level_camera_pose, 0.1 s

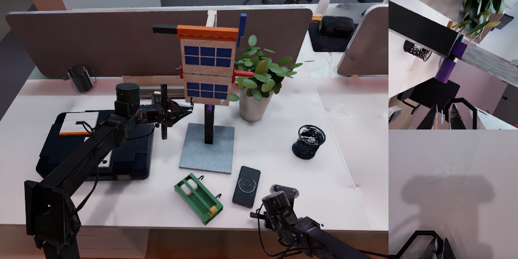R 231 802 270, 12 86 50, 97 0 -25, 3. L -35 557 508, 91 25 33, 7 -89 46, 3. Camera 815, -3 79 61, 100 3 0
R558701317512586550597500475003 L491639377591525533507411546003

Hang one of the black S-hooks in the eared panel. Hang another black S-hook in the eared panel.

R558701317512586550597500475000 L491640377591525533507413549000
